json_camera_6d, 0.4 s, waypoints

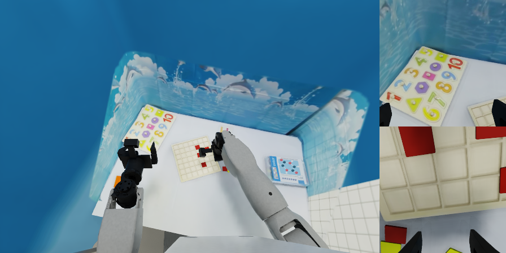R 150 159 908, 1 51 86, -14 -85 50, 42. L -189 74 674, -1 -60 80, 100 -1 1, 89. Base. Head 0 60. Camera 913, -1 -50 -87
{"right": {"position": [0.150, 0.159, 0.908], "rotation": [-0.990, 0.125, -0.058, -0.137, -0.853, 0.503], "gripper": 0.042}, "left": {"position": [-0.189, 0.074, 0.674], "rotation": [-0.004, -0.800, -0.599, 1.000, -0.009, 0.006], "gripper": 0.089}, "base": [0.000, 0.000, 0.000], "head": [0.000, 1.041]}

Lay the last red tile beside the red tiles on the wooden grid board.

{"right": {"position": [0.192, 0.222, 0.897], "rotation": [-1.000, -0.012, 0.026, 0.023, -0.855, 0.518], "gripper": 0.043}, "left": {"position": [-0.189, 0.074, 0.674], "rotation": [-0.004, -0.800, -0.600, 1.000, -0.009, 0.006], "gripper": 0.089}, "base": [0.000, 0.000, -0.001], "head": [0.000, 1.041]}
